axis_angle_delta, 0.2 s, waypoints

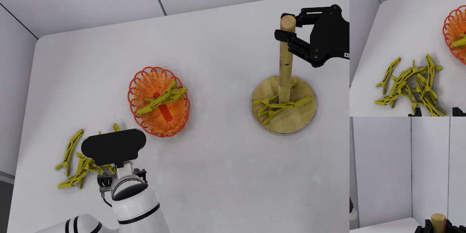R 467 -46 322, 39 91 -9, 92 -40 0, 22. L 304 284 82, 34 41 -85, 18 -91 -37, 57. Camera 144 -12 863, 33 22 -92, 2 -97 -22

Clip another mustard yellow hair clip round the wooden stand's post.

right position: 0.0 0.0 0.0; rotation: -0.19 -0.07 -0.98 0.1; gripper: 0.0
left position: 1.5 1.2 -2.0; rotation: -0.08 -0.72 0.69 0.6; gripper: 5.7
